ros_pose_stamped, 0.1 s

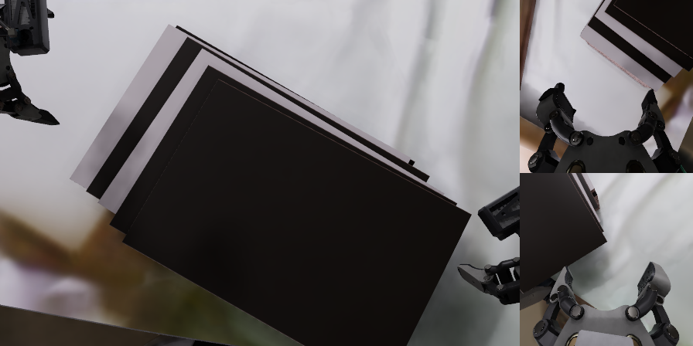R 339 -259 123, 40 31 -86, 64 -76 2, 121. L 452 324 148, 24 -59 -77, -95 -29 -8, 121. Camera 243 27 877, 17 3 -99, 17 -99 0
right_pose: {position: {x: 0.3395, y: -0.2592, z: 0.1226}, orientation: {x: -0.905, y: -0.334, z: -0.252, w: 0.081}}
right_gripper: {position: 0.1206}
left_pose: {position: {x: 0.4524, y: 0.3245, z: 0.1480}, orientation: {x: 0.749, y: -0.570, z: 0.293, w: 0.170}}
left_gripper: {position: 0.1206}

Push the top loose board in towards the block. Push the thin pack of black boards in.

right_pose: {position: {x: 0.3303, y: -0.2623, z: 0.1179}, orientation: {x: -0.903, y: -0.351, z: -0.235, w: 0.080}}
left_pose: {position: {x: 0.4519, y: 0.3362, z: 0.1336}, orientation: {x: 0.735, y: -0.608, z: 0.249, w: 0.165}}
